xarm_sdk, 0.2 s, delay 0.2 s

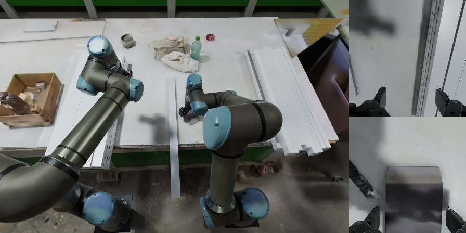R 541 -100 18, 0 0 -100, -50 87 0, 87. L 560 261 312, 34 0 -94, 0 100 0, 70. Camera -103 35 1059, 52 -3 -86, -4 -100 2
right.set_servo_cartesian([540.9, -100.0, 17.5, 180.0, 0.1, -150.3])
right.set_gripper_position(848)
left.set_servo_cartesian([559.5, 260.6, 312.5, 179.7, 20.1, 180.0])
left.set_gripper_position(680)

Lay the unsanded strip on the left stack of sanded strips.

right.set_servo_cartesian([538.9, -105.9, 51.9, 179.9, 0.0, -150.3])
right.set_gripper_position(850)
left.set_servo_cartesian([544.2, 230.6, 289.4, 179.9, 17.0, 180.1])
left.set_gripper_position(678)
